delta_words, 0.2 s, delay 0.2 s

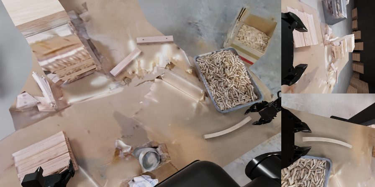R 584 952 222, -32 93 -19, -51 0 86, 53. L -329 768 4, -18 59 79, 98 0 22, 107. Camera 1015, 0 93 36, 100 0 0

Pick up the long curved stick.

R left 3 down 12 away 3 tipaway 0 close 1
